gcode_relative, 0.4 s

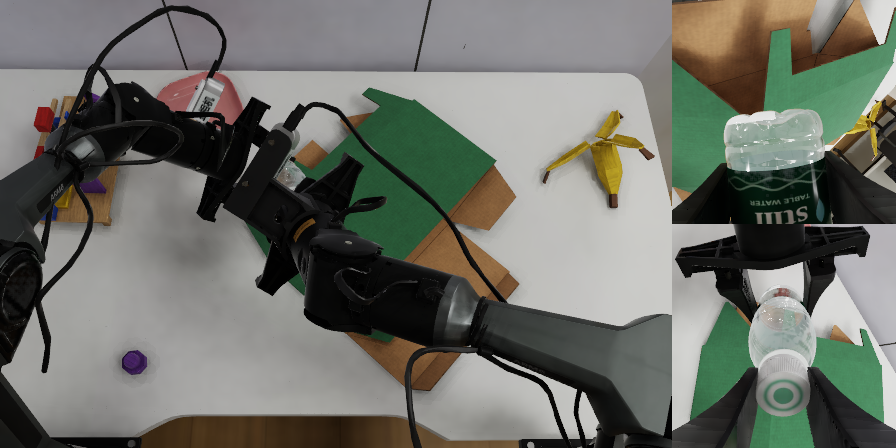R 282 39 236, 64 21 -74, 70 -57 44, 29. L 371 75 137, 7 -68 -73, 74 -46 49, 56. Camera -5 2 856, 39 -1 -92, 0 -100 1

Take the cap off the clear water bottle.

T1 G91 G1 X-0.8 Y0.6 Z0.2 A-28.2 B-0.7 C32.1 S0.0
T2 G91 G1 X1.3 Y1.5 Z-1.1 A0.0 B0.0 C0.0 S15.1
